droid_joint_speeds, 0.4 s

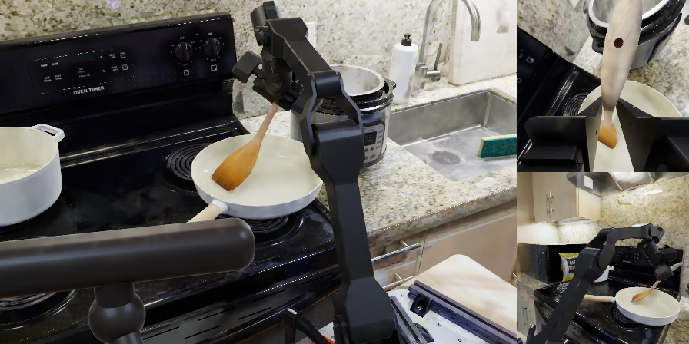R joints -10 126 131 -59 11 49, 538 -130 237, 53 -30 -79, -79 -52 -33, 15. Camera -427 386 741, 76 -37 -53, -44 -90 0

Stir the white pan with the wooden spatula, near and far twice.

[-0.27, -0.08, -0.44, 0.09, -0.43, 0.59, 1.00]
